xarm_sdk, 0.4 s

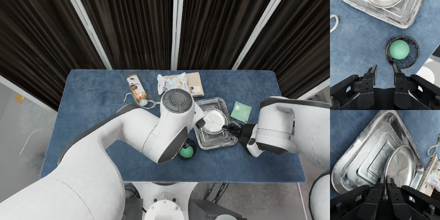R 431 -279 47, 36 54 -76, 45 61 65, 3. L 354 -42 169, -2 -4 -100, -82 -57 4, 28. Camera 187 -10 854, 38 2 -92, 2 -100 -2
right.set_servo_cartesian([431.0, -279.5, 46.6, 139.2, -1.5, 144.6])
right.set_gripper_position(28)
left.set_servo_cartesian([354.4, -42.3, 168.9, 177.9, -1.5, -55.1])
left.set_gripper_position(278)

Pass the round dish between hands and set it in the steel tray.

right.set_servo_cartesian([429.3, -285.0, 34.7, 140.3, -0.1, 143.8])
right.set_gripper_position(0)
left.set_servo_cartesian([355.5, -60.8, 161.6, 179.8, -0.2, -58.3])
left.set_gripper_position(280)
